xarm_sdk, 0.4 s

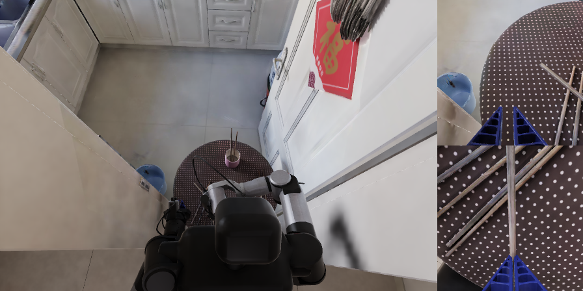R 186 31 68, -6 0 -100, 64 -77 -4, 4. L 244 235 131, 82 0 -57, 0 -100 0, 13. Camera 37 37 1314, 39 0 -92, -2 -100 -1
right.set_servo_cartesian([186.0, 30.7, 67.8, -177.7, 2.5, 39.9])
right.set_gripper_position(36)
left.set_servo_cartesian([244.0, 235.2, 131.3, -179.9, -55.1, 0.1])
left.set_gripper_position(109)

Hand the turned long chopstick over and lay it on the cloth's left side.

right.set_servo_cartesian([211.7, 26.9, 74.4, -176.5, 2.8, 56.3])
right.set_gripper_position(0)
left.set_servo_cartesian([244.0, 235.2, 131.3, -179.9, -55.2, 0.1])
left.set_gripper_position(106)
